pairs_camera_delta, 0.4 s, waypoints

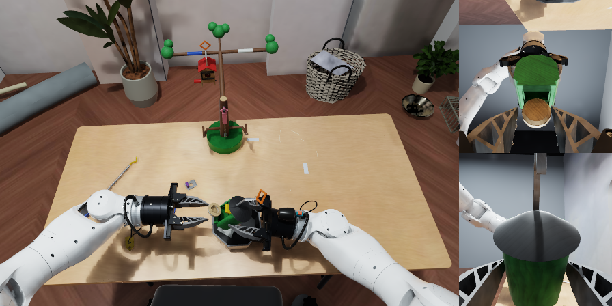R 11 154 847, -97 -18 -17, 5 -81 58, 56. L -53 140 830, 100 0 -4, 2 -82 58, 33. Camera 974, -1 -57 -82

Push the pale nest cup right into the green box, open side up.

R: position x=+0 y=+1 z=+0 grip=-40 | L: position x=+10 y=+7 z=+10 rotation rx=+0.2 ry=-0.3 rz=-0.1 grip=-33
